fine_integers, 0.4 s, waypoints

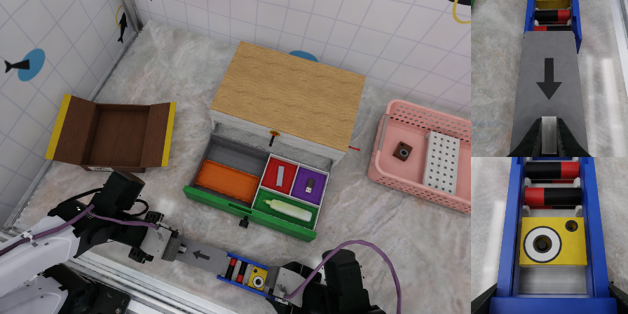R 170 -82 26, -3 70 -71, 100 4 0, 62. L 165 145 62, 5 -77 -64, -100 -4 -3, 9. Camera 144 0 753, 36 14 -92, 35 -94 0
16950,-8188,2640,-17281,-17956,-7032,6211,16505,14451,6170,17350,-16849,8431,941

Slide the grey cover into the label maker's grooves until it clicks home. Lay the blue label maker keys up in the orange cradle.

16971,-8173,2632,-17288,-17947,-7053,4776,15997,14555,4905,17515,-16466,7657,0
